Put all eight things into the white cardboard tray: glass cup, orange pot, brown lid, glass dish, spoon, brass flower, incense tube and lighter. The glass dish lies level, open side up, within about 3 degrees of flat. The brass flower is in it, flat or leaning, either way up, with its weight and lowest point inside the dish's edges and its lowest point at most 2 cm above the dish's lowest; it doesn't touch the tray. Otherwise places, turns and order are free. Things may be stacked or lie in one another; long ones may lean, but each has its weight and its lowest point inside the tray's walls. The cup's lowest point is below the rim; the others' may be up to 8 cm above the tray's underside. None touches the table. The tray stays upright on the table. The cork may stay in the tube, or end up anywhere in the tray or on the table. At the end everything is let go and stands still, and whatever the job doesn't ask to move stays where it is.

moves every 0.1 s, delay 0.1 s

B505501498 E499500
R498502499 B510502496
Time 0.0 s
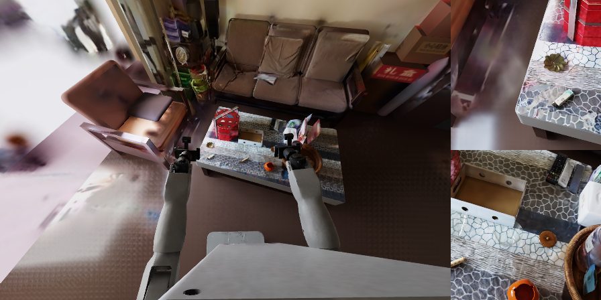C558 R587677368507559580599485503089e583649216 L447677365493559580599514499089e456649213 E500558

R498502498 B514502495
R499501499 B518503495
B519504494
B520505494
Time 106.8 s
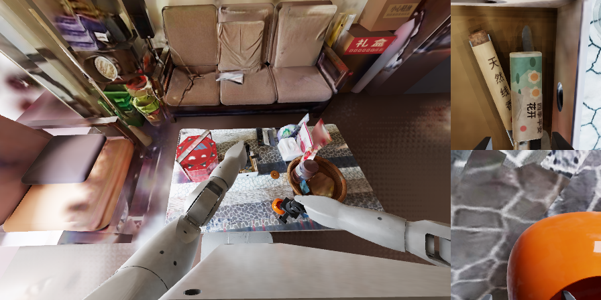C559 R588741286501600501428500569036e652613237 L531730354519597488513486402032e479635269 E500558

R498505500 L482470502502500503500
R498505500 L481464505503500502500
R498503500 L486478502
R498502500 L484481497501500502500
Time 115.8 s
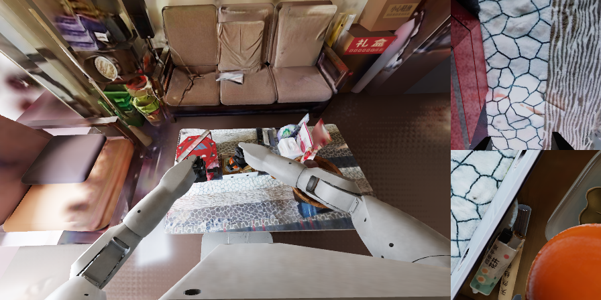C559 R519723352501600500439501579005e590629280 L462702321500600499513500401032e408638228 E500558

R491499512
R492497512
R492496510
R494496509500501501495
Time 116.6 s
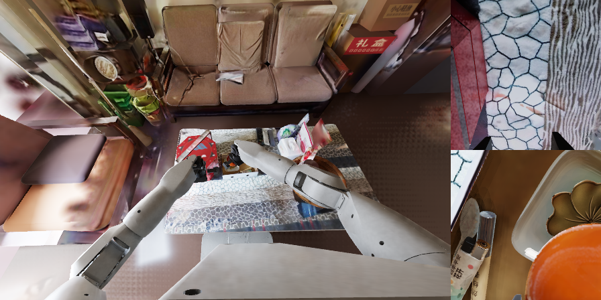C559 R514727357501600500440501580005e579629283 L462702321500600499513500401032e408638228 E500558

R497493504
R500494503
R501494503
R501494503
R501495503
R500495502
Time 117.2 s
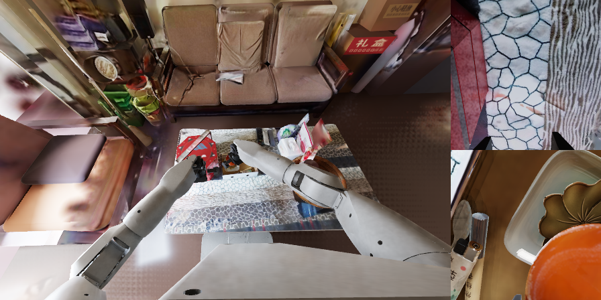C559 R513726358501600500440501580005e578628283 L462702321500600499513500401032e408638228 E500558

R500496501
R500497501
hold
hold
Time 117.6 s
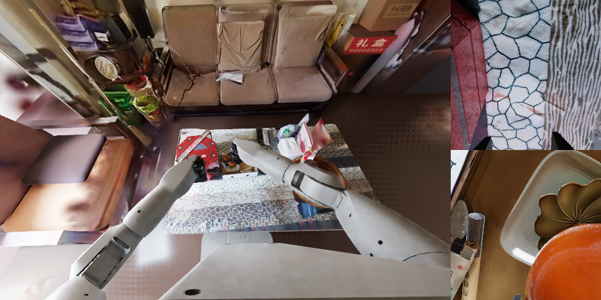C559 R512725359500600500440500580005e576628284 L462702321500600499513500401032e408638228 E500558

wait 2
R504504500496496496495
R508509500492491493495
R506510502491489491495
R497509501491489492495
R491509500492489492495
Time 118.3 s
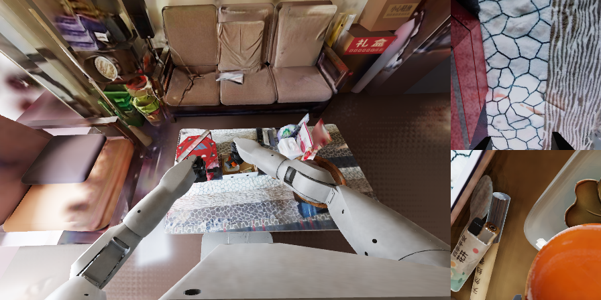C559 R518731359512599488431517570005e566625287 L462702321500600499513500401032e408638228 E500558

R489509500494490493495
R492505500496494495495
R494504500498497498495e461490499
R495504500
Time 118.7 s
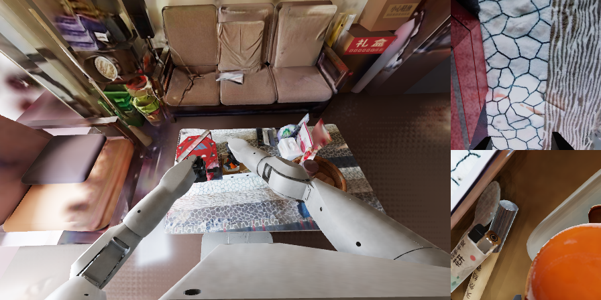C559 R516734358520597484426526562005e548621288 L462702321500600499513500401032e408638228 E500558

R499502501
R501503500
R499504500
R499504501501500499514
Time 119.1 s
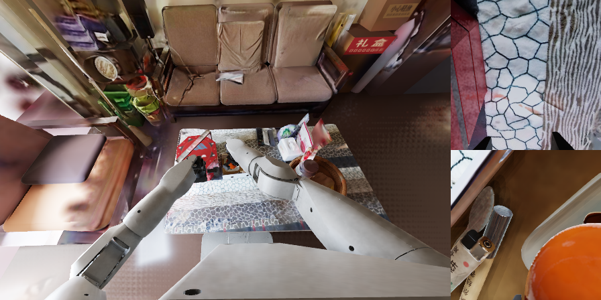C559 R515735358519597483426526562005e539619287 L462702321500600499513499401032e408638228 E500558

R499503500500500499506e497503499
R496502500500499500510e497503500
R497503501500500500505
R498506498500500499512
